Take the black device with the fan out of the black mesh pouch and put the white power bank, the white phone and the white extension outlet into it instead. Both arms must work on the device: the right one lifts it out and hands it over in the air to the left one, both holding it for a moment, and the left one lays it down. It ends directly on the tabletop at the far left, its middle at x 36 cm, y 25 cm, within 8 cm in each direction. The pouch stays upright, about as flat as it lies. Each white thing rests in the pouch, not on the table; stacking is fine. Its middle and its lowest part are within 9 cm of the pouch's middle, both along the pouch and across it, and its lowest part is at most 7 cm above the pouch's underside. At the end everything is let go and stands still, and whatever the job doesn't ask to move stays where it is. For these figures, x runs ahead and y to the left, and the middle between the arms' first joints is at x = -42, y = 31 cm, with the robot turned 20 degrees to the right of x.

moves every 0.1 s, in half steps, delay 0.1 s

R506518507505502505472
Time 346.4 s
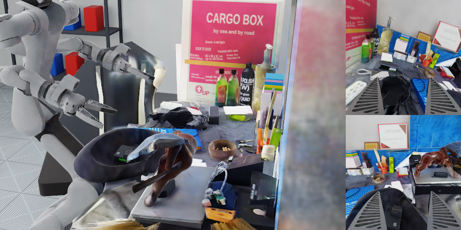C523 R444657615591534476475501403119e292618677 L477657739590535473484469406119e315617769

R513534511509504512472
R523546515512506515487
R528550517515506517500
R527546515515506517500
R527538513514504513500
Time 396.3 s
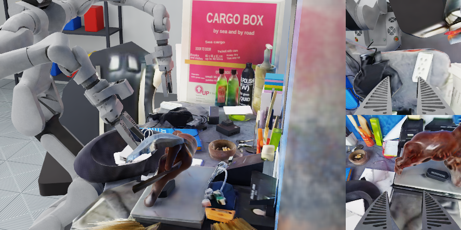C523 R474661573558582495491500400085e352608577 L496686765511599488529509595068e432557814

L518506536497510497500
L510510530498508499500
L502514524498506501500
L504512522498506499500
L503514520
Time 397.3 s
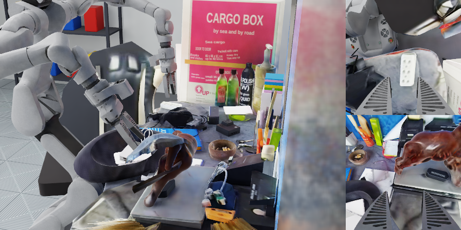C523 R474661573558582495491500400085e352608577 L499692777511598484541510591068e431558814

L502514506
L503514503
L503512503
L503512503
L503512503499502498500
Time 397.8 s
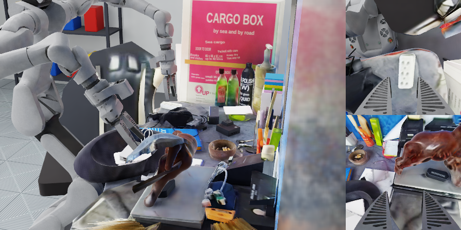C523 R474661573558582495491500400085e352608577 L499695778511598483541511591068e431559814

L502512501
L500506500
hold
hold
hold
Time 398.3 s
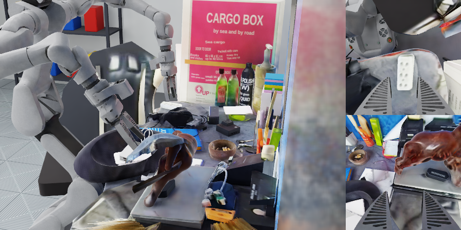C523 R474661573558582495491500400085e352608577 L499697779512598483542510590068e432560814

hold
L501504498
L501510498500502500500
L502516499500504500500
L502520501
L502522501502502499500
L502522501
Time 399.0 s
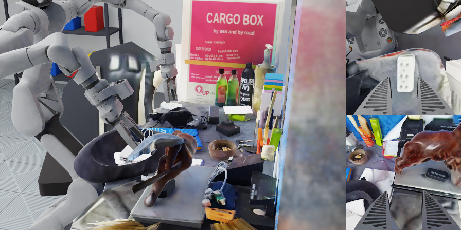C523 R474661573558582495491500400085e352608577 L499699778511598483544511589068e433560813

L502518501
L500516500
L502512499
L502512499
L501510498
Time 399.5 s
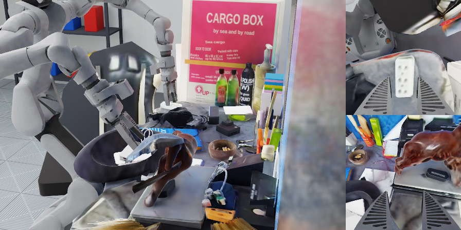C523 R474661573558582495491500400085e352608577 L500704779511598484544510589068e436561812

L501510498
L503508497
L501504498
hold
hold
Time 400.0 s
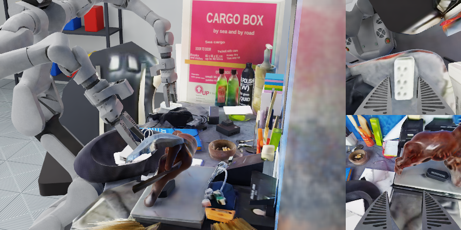C523 R474661573558582495491500400085e352608577 L500706779511598484544510589068e437561811

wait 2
L501500498498500501495
L502500499498502501495
L502500501500502500489
L503500503502500499489
L501500502502500499489
L497500497498500501489
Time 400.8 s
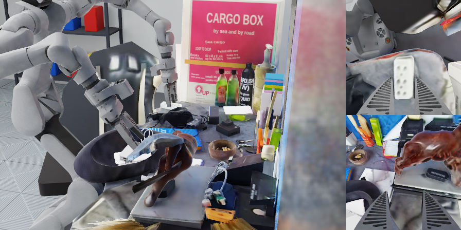C523 R474661573558582495491500400085e352608577 L500706779511598484544510589052e437561811

L498500499498500501489
L501500502500500500489
L501500504502500499495
L501500502502500499495
L498482499500500500495
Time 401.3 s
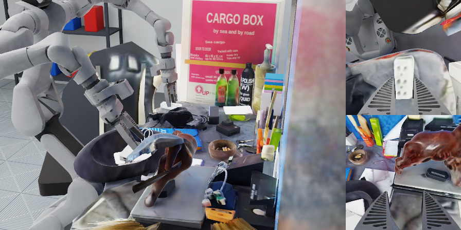C523 R474661573558582495491500400085e352608577 L500706779511598483545510589046e436561811

L498462499500500500505
L502442493
L503430489
L497430474500502500500
L493436460
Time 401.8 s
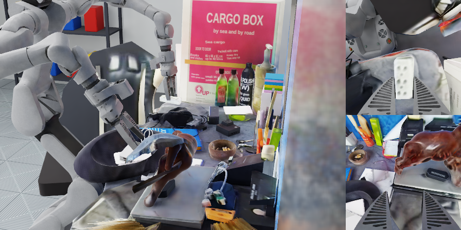C523 R474661573558582495491500400085e352608577 L499696778511598484545509589046e432559814

L490446449
L489454443502504499500
L487462437502506499500
L485468438504506499500
L486476433
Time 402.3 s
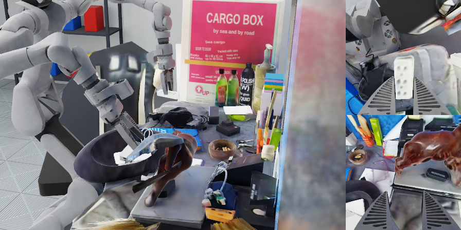C523 R474661573558582495491500400085e352608577 L496684766510598484546510588046e432554813

L485480431502504499500
L483486432504504501500e529466463
L481488432504504501500
L482494434504506501500
L481496432504506501500
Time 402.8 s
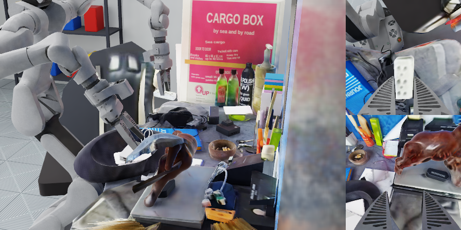C523 R474661573558582495491500400085e352608577 L492679747510599486549507587046e438546804

L479498431
L477498432502504499500e528486459
L479498431502504499500
L477500432504504501500
L478500434504504501500
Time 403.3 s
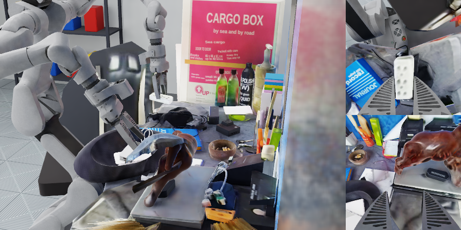C523 R474661573558582495491500400085e352608577 L488677730510599488551506586046e445541794

L478500434504504501500
L477500432504504501500
L477502432504506501500e526500445
L478502434502506501500e525504448
L474504437
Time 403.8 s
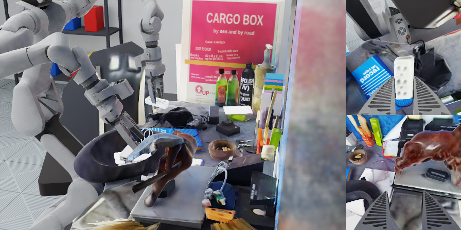C523 R474661573558582495491500400085e352608577 L483676712509599490554504584046e451537779

L478500434504502501500
L479500431504504501500
L481500431504504499500
L480500433504504499500
L480500433e513512441
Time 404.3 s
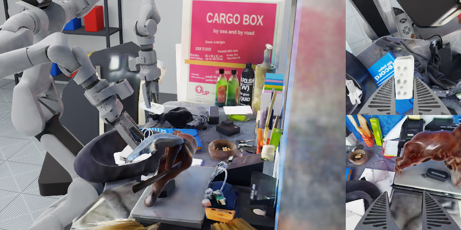C523 R474661573558582495491500400085e352608577 L478675695509599492556502583046e455536764

L480500433504504501500e513516441
L478504434
L477502432504504501500
L477500432
L477500432502504501500
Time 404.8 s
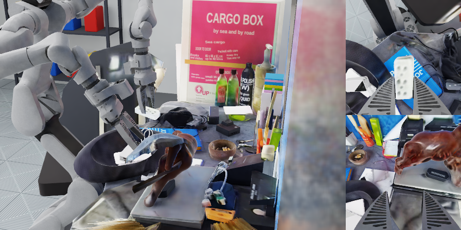C523 R474661573558582495491500400085e352608577 L474674680509599494558500581046e457538750

L477500432504504501500
L477500432504504501500
L475502432e496526439
L475502432502504501500e494528439
L473506433505504503500
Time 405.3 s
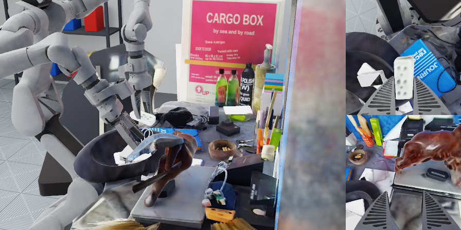C523 R474661573558582495491500400085e352608577 L470673661509599495560498580046e455541733

L473506431504506501500
L473508431502506501500
L473508431502504501500
L473512433504504501500
L472514435504504501500
